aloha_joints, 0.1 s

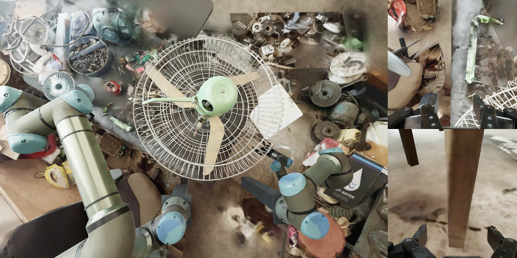R joints 20 28 87 -173 -46 -312, 360 -363 -595, 53 60 -60, 75 -66 0, 85. L joints 119 -72 81 -84 -99 152, 430 649 229, -16 -27 -95, 86 -51 0, 52. Camera 340 212 1006, 10 -1 -99, -2 -100 1
[2.078, -1.249, 1.416, -1.466, -1.725, 2.645, 0.59, 0.342, 0.494, 1.524, -3.022, -0.804, -5.447, 0.97]

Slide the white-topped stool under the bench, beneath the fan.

[2.078, -1.249, 1.416, -1.466, -1.725, 2.645, 0.59, 0.290, 0.495, 1.513, -3.088, -0.737, -5.333, 1.00]
